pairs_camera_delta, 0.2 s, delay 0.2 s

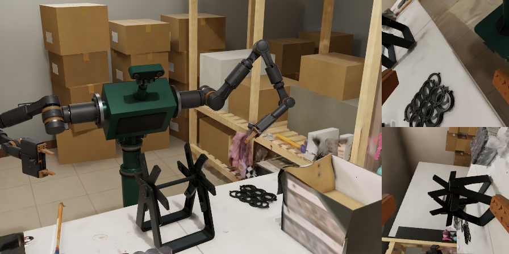R -527 138 1555, 84 17 -52, -4 97 25, 72. L 271 61 1965, -75 65 -12, 2 21 98, 72. Base. Head 0 33. Camera 932, 0 -94 -34

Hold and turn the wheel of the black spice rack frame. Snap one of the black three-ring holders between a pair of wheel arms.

R: position x=+0 y=+0 z=+0 rotation rx=+0.1 ry=+0.0 rz=+0.0 | L: position x=+0 y=+0 z=+0 rotation rx=+0.1 ry=+0.1 rz=+0.1 grip=-1 | base forward=+18 left=-8 turn_left=-0.4
